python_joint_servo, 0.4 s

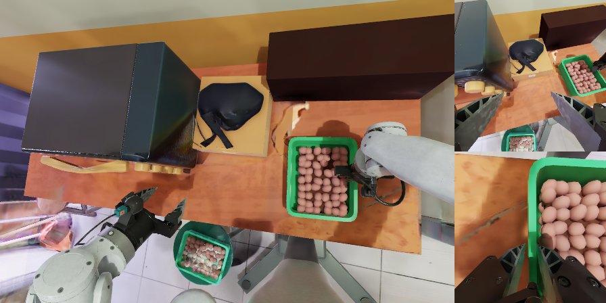R joints -144 61 115 -108 5 -37 36, 307 -157 50, -24 9 -97, 6 100 8, 16. L joints 41 70 -59 -137 -118 46 -30, 251 300 337, 54 -13 -83, -27 -96 -2, 83. Camera 290 -6 855, 13 30 -95, 3 -95 -30
right.servo_j([-2.516, 1.066, 2.010, -1.880, 0.096, -0.642, 0.626])
right.gripper.move(0.016)
left.servo_j([0.724, 1.214, -1.029, -2.390, -2.066, 0.803, -0.518])
left.gripper.move(0.083)

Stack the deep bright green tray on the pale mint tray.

right.servo_j([-2.303, 1.060, 1.957, -1.927, 0.257, -0.697, 0.763])
right.gripper.move(0.058)
